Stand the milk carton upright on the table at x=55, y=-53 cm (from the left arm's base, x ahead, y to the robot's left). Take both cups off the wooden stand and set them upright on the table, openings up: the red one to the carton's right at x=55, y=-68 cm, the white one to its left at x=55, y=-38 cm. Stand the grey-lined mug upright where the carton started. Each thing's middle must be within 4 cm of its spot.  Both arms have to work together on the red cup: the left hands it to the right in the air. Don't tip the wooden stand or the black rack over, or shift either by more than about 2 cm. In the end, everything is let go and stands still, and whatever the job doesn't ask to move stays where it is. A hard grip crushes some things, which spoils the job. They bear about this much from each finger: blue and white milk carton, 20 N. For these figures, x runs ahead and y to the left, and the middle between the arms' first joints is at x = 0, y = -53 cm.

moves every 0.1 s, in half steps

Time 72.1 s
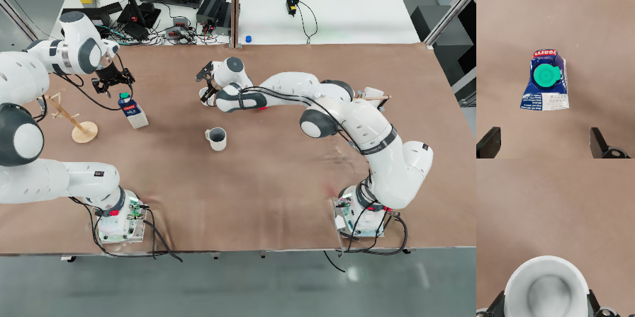C566 R467761461460588526554500584075e580667374 L383714422501600500591499542085e378606311

R500550496500498500513 L484510518
R502550494500498498508 L484506520
R510538490 L486506518
R518524484 L486506518
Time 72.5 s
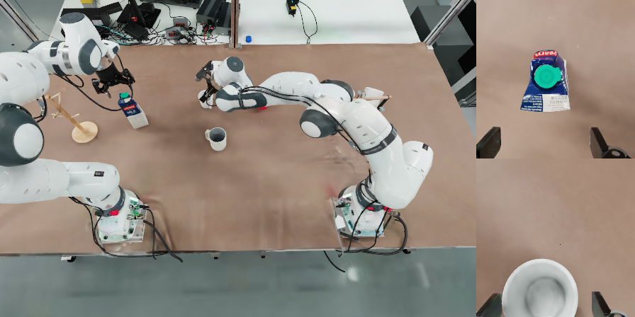C566 R467761462459587527554499584085e580667374 L383714423500600500591500541085e378606311

R535490473 L486506516
R553458461 L486506516
R561456455 L486506516
R563466449496498494500 L486506516
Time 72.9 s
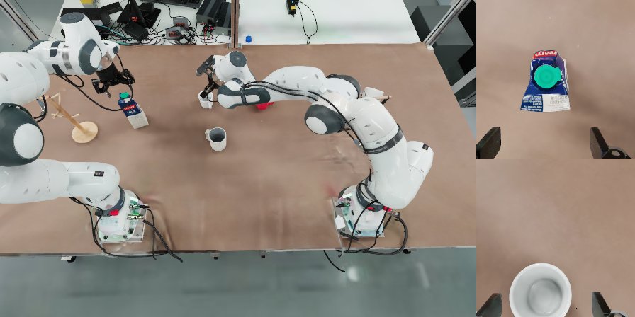C566 R469750461458586528555499584085e582658372 L383714423500600500591500541085e378606311

R553498453496498494500 L486506516
R541528459496498494500 L488506516
R529548467496496496500 L490506514
R521554472 L492506512
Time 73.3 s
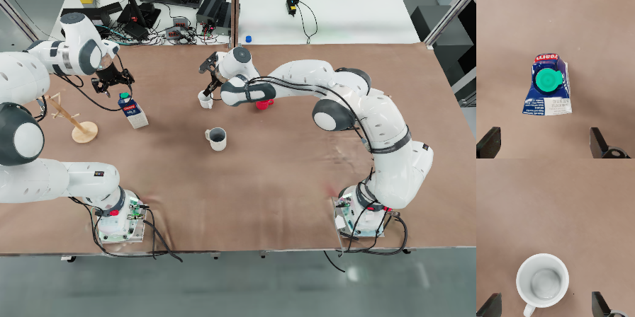C566 R473745459459587528555499584085e585650370 L382715423499600501592500540085e378606311

R515554476 L494504510
R512548478 L494502510
R510546480 L496502510
R510544480 L496500510
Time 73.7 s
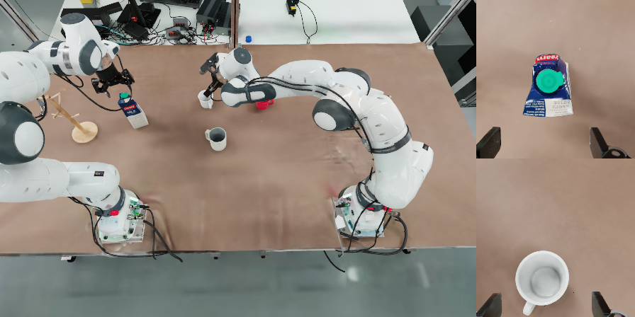C566 R474746458459587528555499583085e585650370 L382715424499600501592501540085e378606311

R510544480 L496500510
R510544480 L496498510
R510544480 L496498510
R510544480 L498498508
R508540482 L498498506
R506528490 L498498506
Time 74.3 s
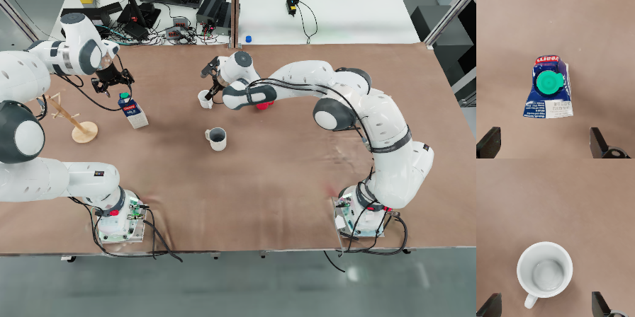C566 R475750456460588526554500584085e586650371 L381715424499600501592501540085e378606312

R502516496 L498498506
R498508502 L498498506
R498504502 L498498506
R498504502 L498498506
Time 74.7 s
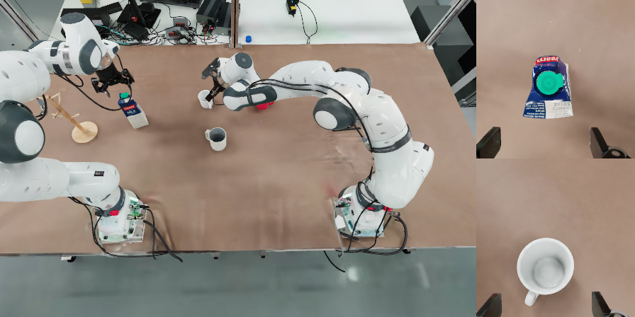C566 R475751456460588526554500584085e586650371 L381715424499600501592501540085e378606312

R498504502 L498500506
R498504502
R498504502
R498504502
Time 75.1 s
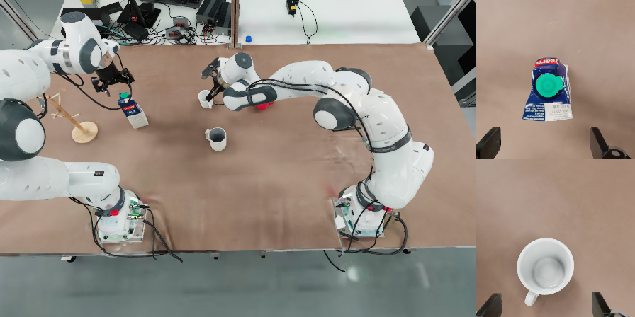C566 R475751456460588526554500584085e586650371 L381715425499600500592501540085e378605313

R498504502
R498504502
R498504502
R498504502
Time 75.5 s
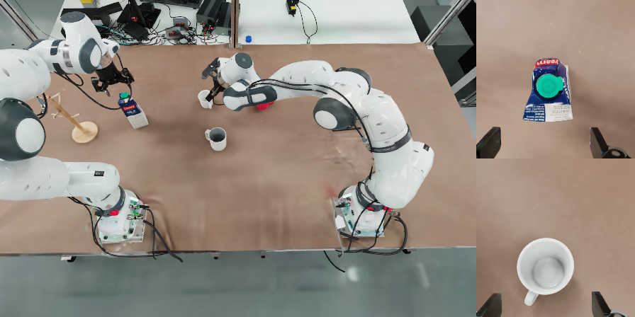C566 R475751456460588526553500584085e586650371 L381715425499600500592501540085e378605313

R498504502
R506488498 L502516496
R516470496 L502534494
R546428485 L502562494500498500500
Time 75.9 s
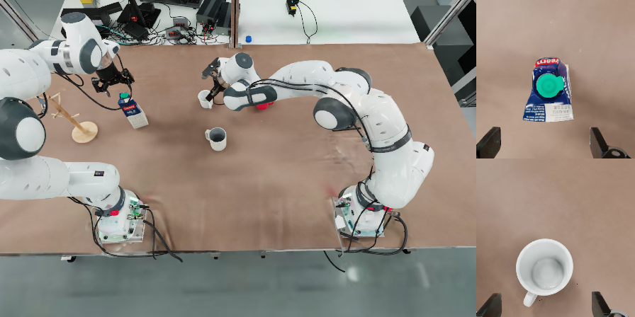C566 R475750456459587526553499585085e587649371 L381717425499600500592501540085e378605314

R577390472498502498500 L500588494
R621366457494504494500 L500592494
R657358442490508492500 L500586492
R690376428484510488500 L500568494
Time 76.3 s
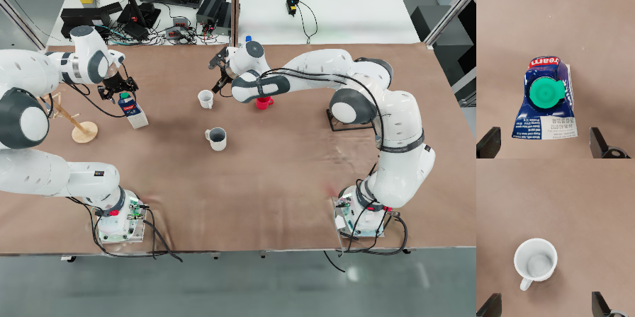C566 R487733456460587528555499583085e596635366 L381729425499600499592501539085e378605320

R708394419480512486500 L500556496
R714410415478514486500 L500536496
R712418415478514488500 L500520496
R706420415478516490500 L498510496502496500481
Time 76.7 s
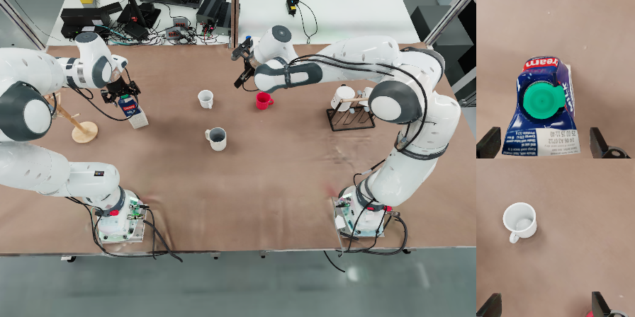C566 R515720449468592524560501580085e613617355 L381734425499600499592501539085e378606324

R702418417478516492500 L498504494504496500481
R698416418478516492500 L498490496504496500481
R696414420478516494500 L500476494
R694414422478518494500 L500438494
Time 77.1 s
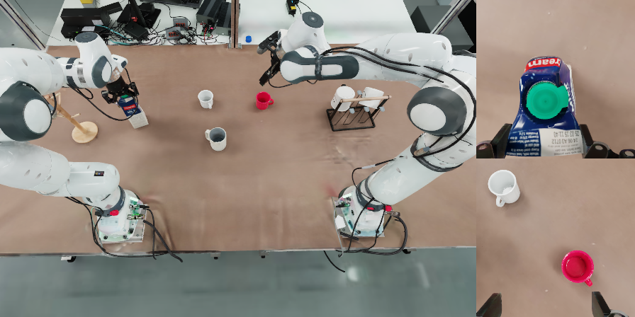C566 R539710443474595519565502576085e626608343 L381734425499600499592501539066e378606324

R692414422478518495500 L500400494
R682418422480516496500 L500366492
R672422424480516498500 L500350488
R634438435484512500500 L500372484
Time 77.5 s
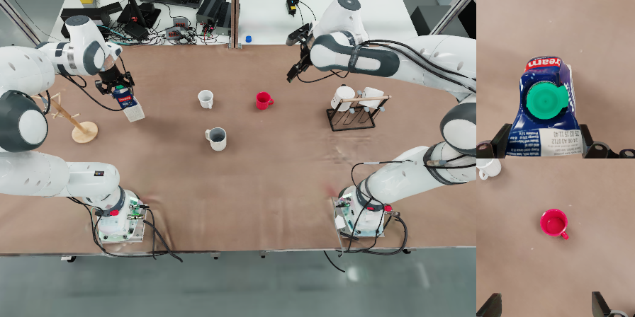C566 R569697436481597512572505569085e640605326 L381718426499600499592501540066e378605317

R601452444488510500500 L502404482
R559474457492506500500 L502446484
R531488467494502500500 L502476486
R517496474 L504490488
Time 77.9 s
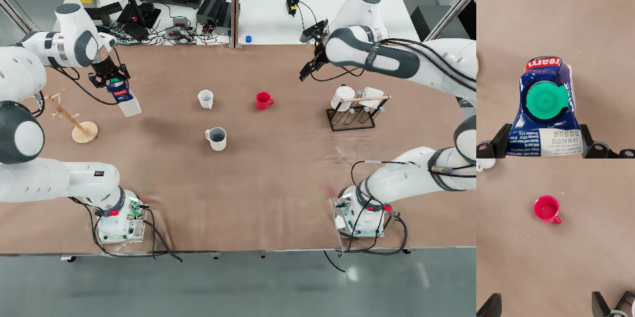C566 R577693432481598511574507567085e645605320 L381709426499600500592501540066e378606311

R512498478 L504494488
R510496480 L504494488
R510494480 L504494488
R510494482 L504494488
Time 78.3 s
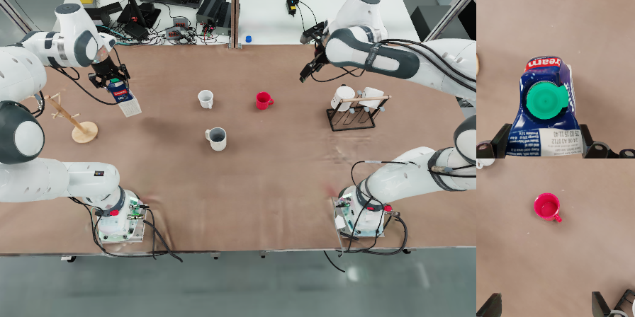C566 R578693431482598510573507567085e645605320 L381709425499600500592501540066e378606311

R508492484 L504494488
R508492484 L504494490
R508492484 L504494490
R508492484 L504494490
R508492484 L504496492
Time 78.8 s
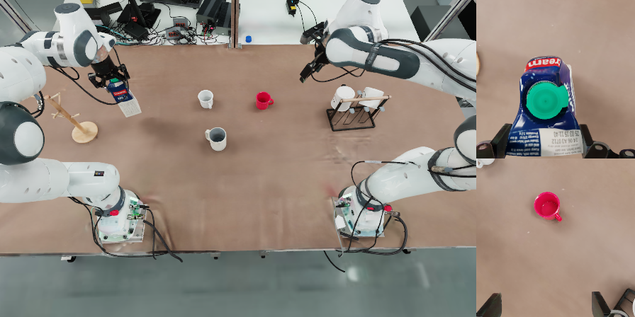C566 R578693431482598509573507567085e645605320 L381709425499600500592501540066e378606311

R508492486 L504498492
R504494488 L504498492
R500496492 L504498492
R498500494 L504498492
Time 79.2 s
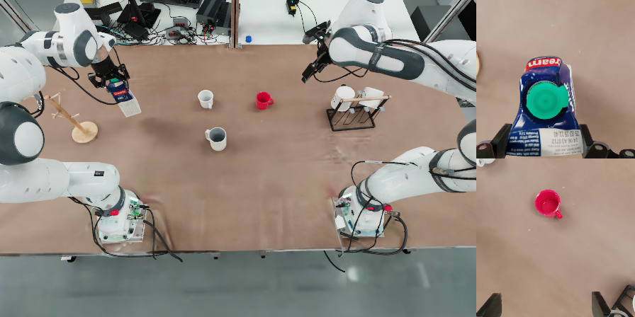C566 R579692430482598509574508567085e646605318 L381708425499600500592501540066e378606311

R496502498 L504498492
R496504500 L504498492
R496502500 L504498492
R496502502 L504500492
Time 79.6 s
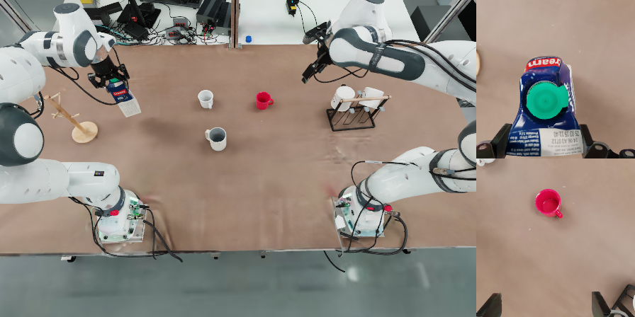C566 R579692429482598509574508567085e647605318 L381708425499600500591501541066e378606310

R496502502 L504500494
R496502502 L504502498
R496502502 L504502500
R494502502 L504502502
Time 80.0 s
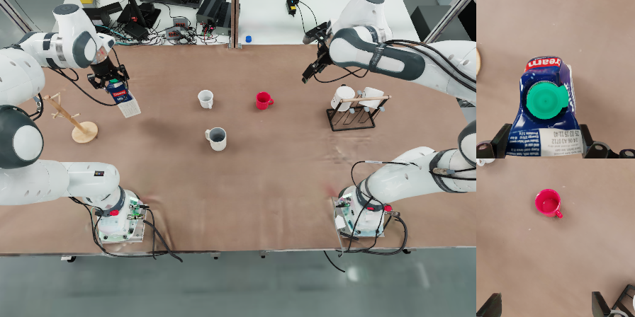C566 R579692429482598509574508567085e647605318 L381708424499600500591501541066e378606309

R494502502 L504502502
R496502502 L504502502
R496502502 L504502502
R496502502 L504502502
R496502502 L526500509
R496502502 L548500513
R498502502 L605500526500502498500
R498502504 L655498540
R498500504 L695498556500506498500
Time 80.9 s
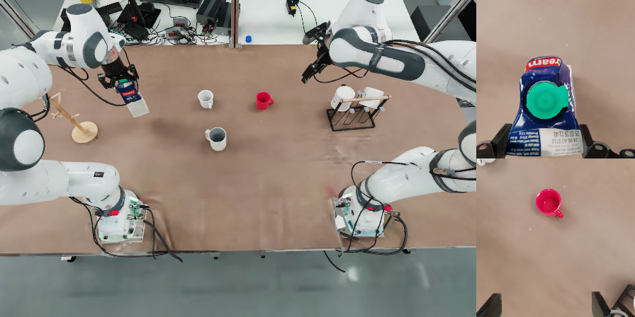C566 R579692429482598509573508567085e647605318 L394707424499600501591501541066e379606310

R498500504 L714502569498508498500
R496500504 L722508577496508498500
R496500504 L726512583494506498500
R496500504 L726514585494506496500
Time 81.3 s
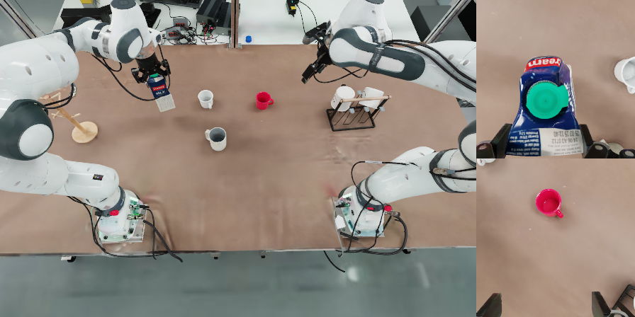C566 R579692429482598509573508567085e647605318 L426705430499600503593500538066e383606322

R496500504 L722514585494506498500
R498500504 L716514583494508500500
R498500504 L714514583494508504500
R498500504 L716514585494506504500
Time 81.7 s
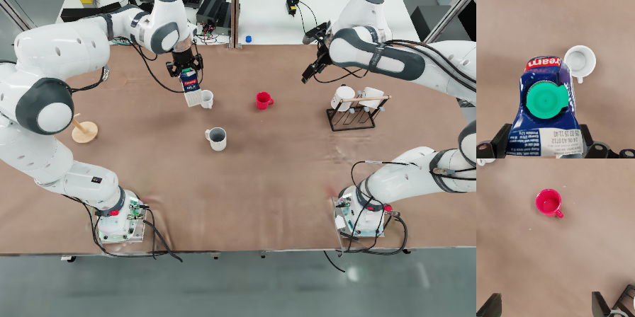C566 R579692429482598509573508567085e647605318 L459705437501600502594499535066e391610341

R496500504 L720516585494506504500
R496500504 L722520587496506502500
R496500504 L724528589496506502500
R496500504 L694560582496504502500
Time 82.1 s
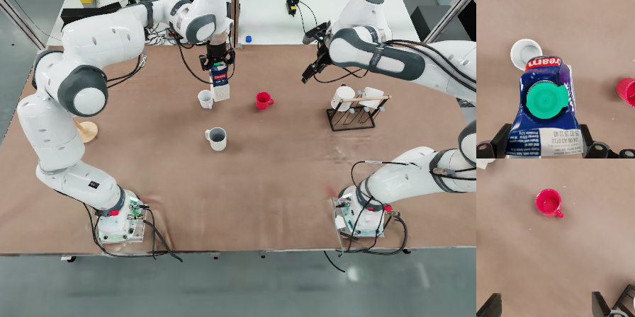C566 R579692429482598509574508567085e647605318 L490704444501600502595499531066e404622360

R496500504 L666592576
R496500504 L607632564
R496500504 L559658553
R496500504 L521644540
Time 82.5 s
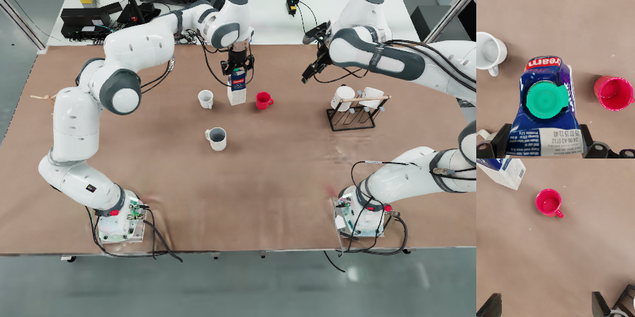C566 R579692429482598509573508567085e647605318 L507719449501600498595500530066e416638371

R496500504 L507616534
R498500504 L501582526
R498500504 L502564520506502504500
R498502502 L500548516506502504500
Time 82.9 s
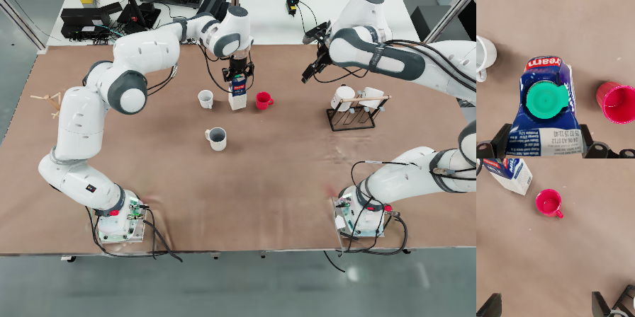C566 R579692429482598509573508567085e647605318 L507729451501600498595500531066e418642374

R498502502 L500540516506502504500
R498502502 L500534516504500504519
R498502502 L500530516504500504519
R498502502 L500528516504500504519
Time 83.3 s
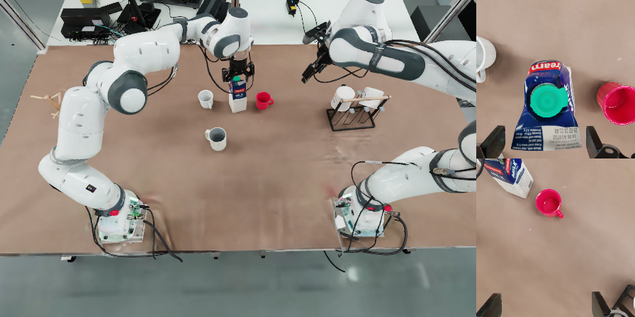C566 R579692429482598509573508567085e647605318 L507730451501600498595500531082e418642374

R498502502 L500528516504500504507
R498502502 L500508516
R498502502 L500486516
R498502502 L496454506504506504500
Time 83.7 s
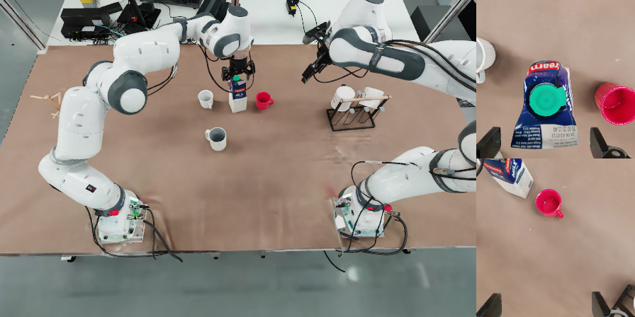C566 R579692429482598509573508567085e647605318 L508729452501600498595499531085e418642374

L490426492504512504500
L479440450502534504500
L468462411502554504500
L449494363500576506500
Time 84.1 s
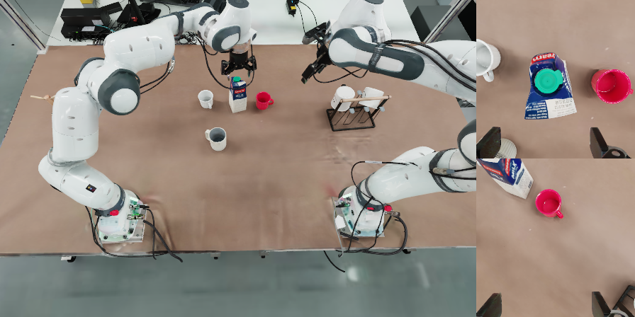C566 R579692429481598509574508567085e647605318 L507717445501600501599499515085e414634368

L434516330500590506500
L422524312500600504500
L412524304500602502500
L408522304500602502500
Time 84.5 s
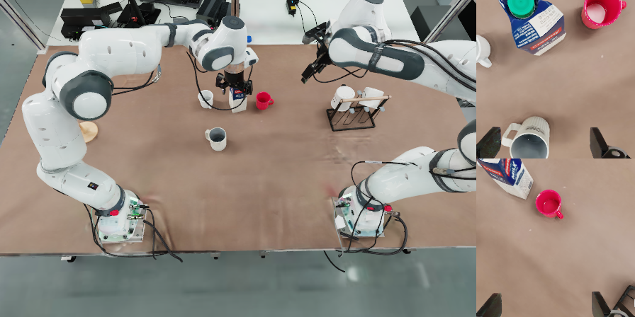C566 R579692429481598509574508567085e647605318 L501717419500600500594499466085e405619355

L406518308502602502500
L416534332502592502500
L425552356504580500500
L446590409504556498460
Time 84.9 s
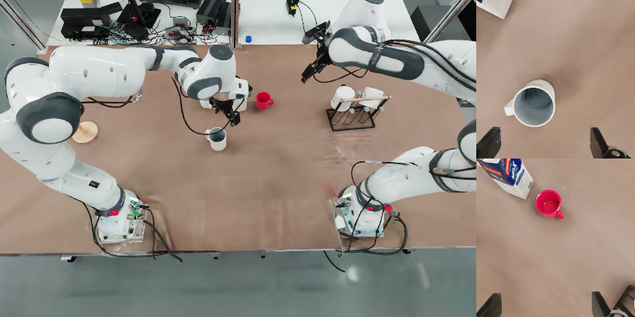C566 R579692429481598509574508567085e647605318 L491721393499600500569501428085e397610337

L463620449502536498460
L482620480498518498460
L496606498498512498474
L508572508498510498489
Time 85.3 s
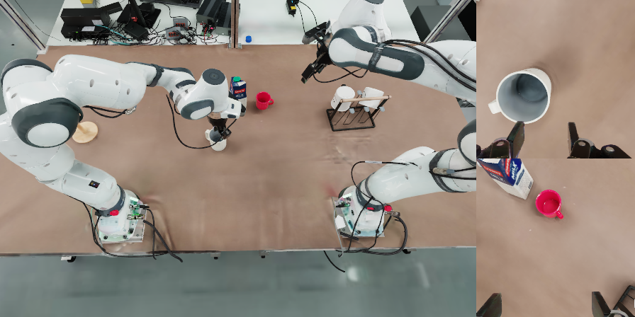C566 R579692429481598509574508567085e647605318 L486734387499600501562502422044e397609335

L514544514498506498500
L514524514
L514514516
L514512516
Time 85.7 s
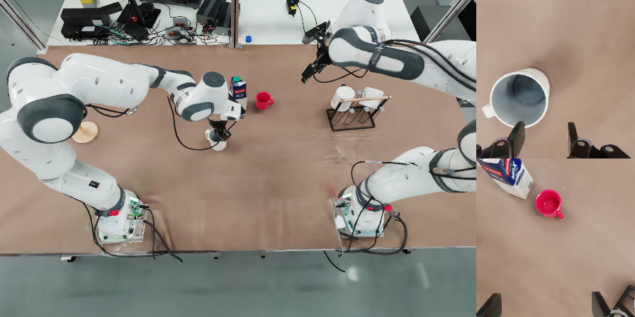C566 R579692429481598509574508567085e647605318 L486739387499600500562500421043e398610338

L514512516
L514512516
L514512516
L514512514
L514512512
L512510508
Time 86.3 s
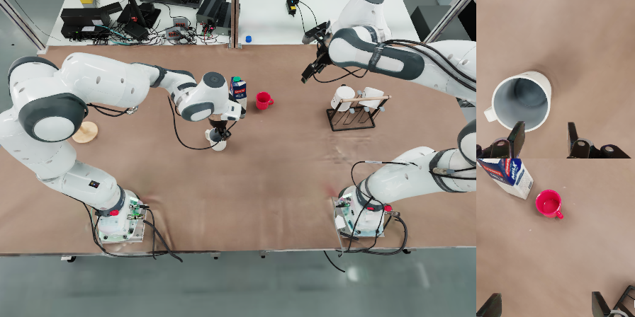C566 R579692429481598509574508567085e647605318 L486739388499600501561501420043e398610339

L512508506
L510504506
L510504506
L508504506
L508504506
L508504506
L508504506
L508504504
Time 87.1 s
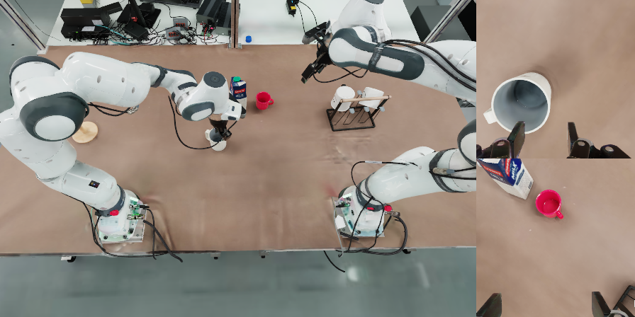C566 R579692429481598509574508567085e647605318 L487739388500600501560501420043e398611340

L508506504
L506504502
L504504502
L504502502
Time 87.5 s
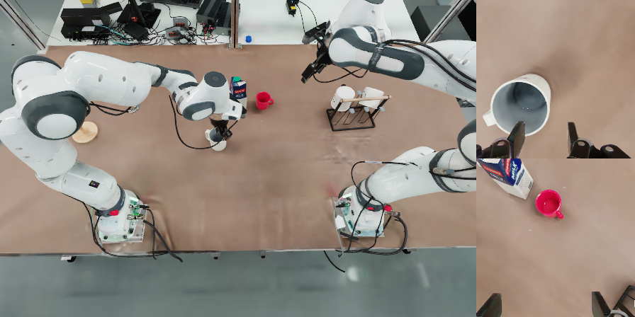C566 R579692429481598509574508567085e647605318 L487740389500600500560500420043e399611341

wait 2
L504520502
L504538502
L506568504
L508590502
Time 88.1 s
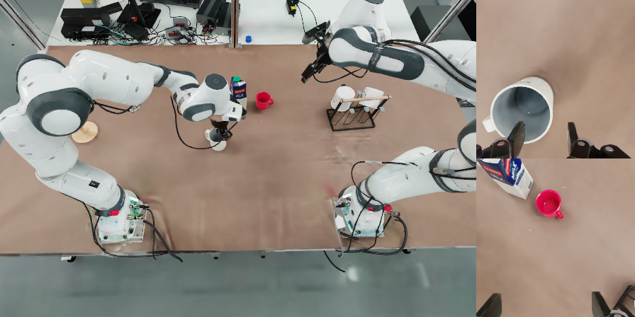C566 R579692429481598509574508567085e647605318 L488744390500600502560502420043e400613344

L508594498
L508586492
L508570490
L506552492
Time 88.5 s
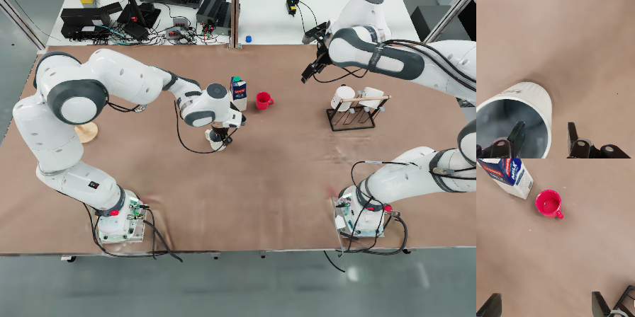C566 R579692429481598509574508567085e647605318 L488758390500600500560500420043e404617353

L506528494
L506512496
L506500498502500500460
L506496498502500500460
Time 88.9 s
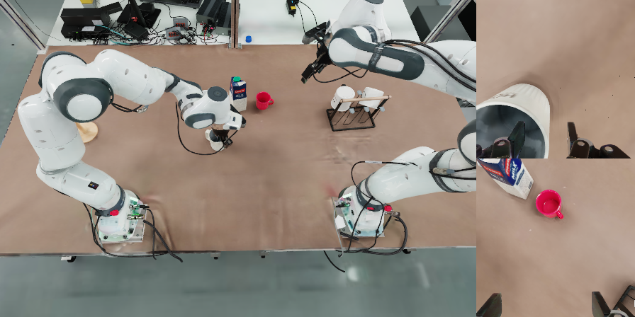C566 R579692429481598509574508567085e647605318 L488760390500600499560499420035e405619355

L506496498502500500460
L504498496502500500472
L502498496502500500487
L502498494502500500494
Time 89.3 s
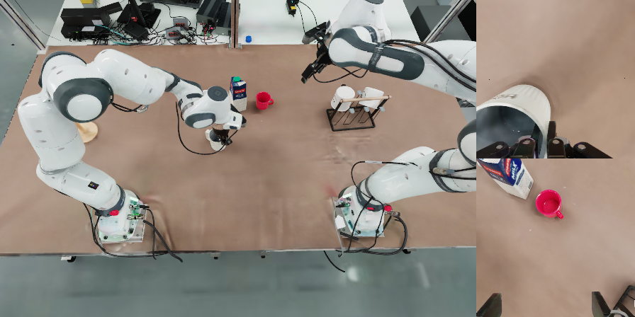C566 R579692429481598509574508567085e647605318 L488760390500600499561500420006e405619355

L502498494502500500494
L502498494502500500494
L502498494
L502498494
L502498496
L502498496
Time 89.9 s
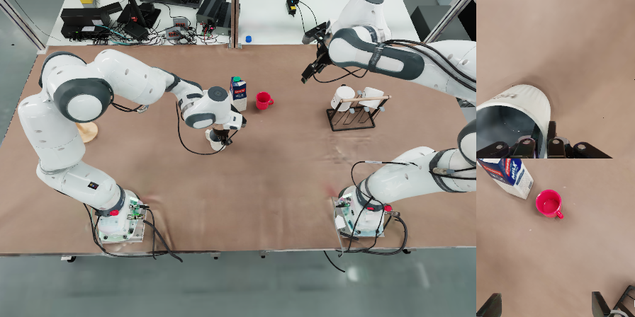C566 R579692429481598509574508567085e647605318 L488760390500600500561500421006e405619355

L502482496
L502464496
L496430498
L490400498
L444394509500496502495
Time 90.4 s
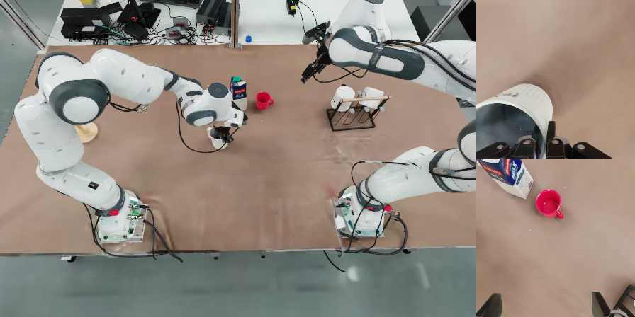C566 R579692429481598509574508567085e647605318 L490754391501600500561500421005e403617352

L397396524500490502495
L345424540500484502495
L311452548500480502495
L293474547502478504495
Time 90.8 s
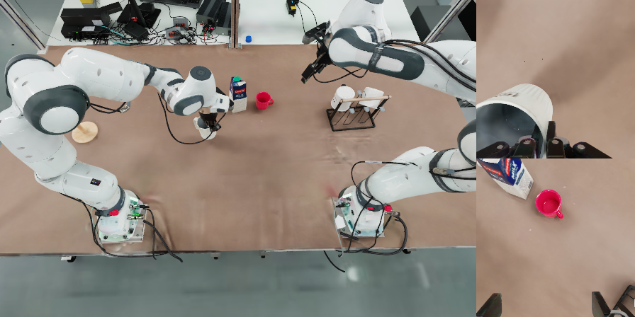C566 R579692429481598509574508567085e646605318 L472745400500600500567499426005e395611342

L293484547502478502495
L301488545502478500495
L309488546502478498495
L313486546502476498495
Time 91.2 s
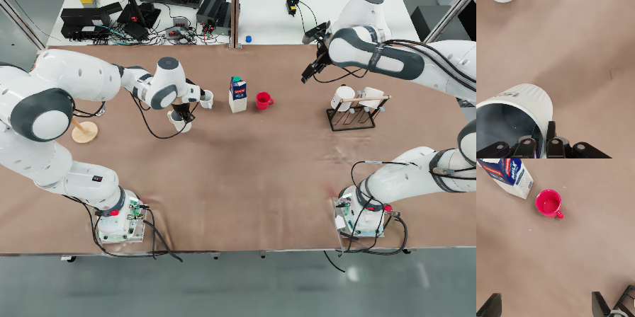C566 R579692429481598509574508567085e646605318 L443745410498600499576501435005e389608335

L315486548502476498495
L319486548502476496495
L321486548502478496495
L325488546502478496495
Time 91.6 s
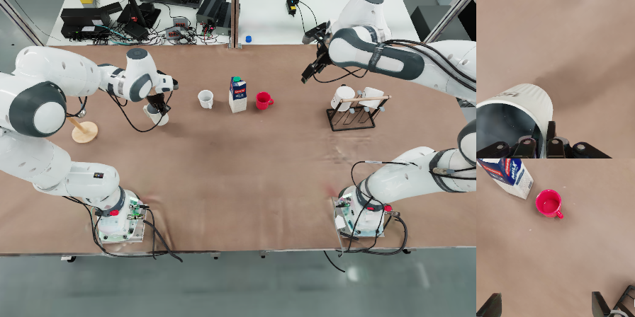C566 R579692429481598509574508567085e646605318 L414745421498600499583501445005e384607333

L329490546502478496495
L355504539504482496495
L379518533504486496495
L430542518502492498495
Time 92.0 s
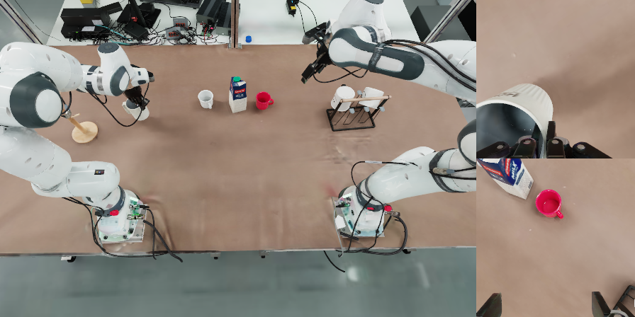C566 R579692429481598509574508567085e646605318 L391746428499600501589501455005e380607336

L468564507
L492572500
L500570496
L498558496
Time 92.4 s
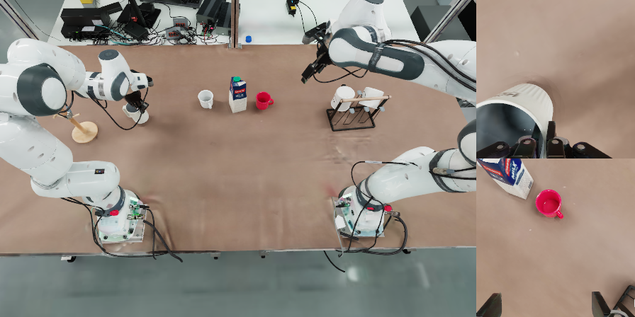C566 R579692429481598509574508567085e646605318 L389756429500600500589500454005e379609344

L496544496
L494524498
L494510498
L492502498500498500539
